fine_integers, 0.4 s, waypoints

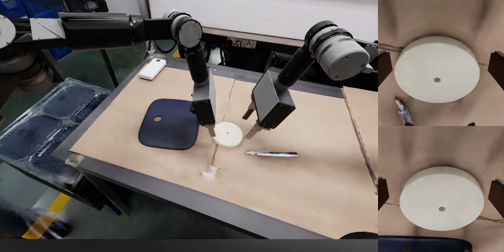R 507 -185 55, 2 26 -96, -100 8 0, 74. L 516 -73 55, -2 -26 -97, 100 -9 0, 74. Base. Head 0 50. Camera 134 1 499, 64 0 -77, 0 -100 -1
50697,-18532,5524,-19889,21567,2664,7400,51634,-7306,5464,21715,19917,-2828,7376,0,0,0,5,8731

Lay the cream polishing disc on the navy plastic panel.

50271,-18307,1870,-19809,21725,2563,7370,51221,-7010,1799,21739,19966,-2935,7400,0,0,6,-2,8712
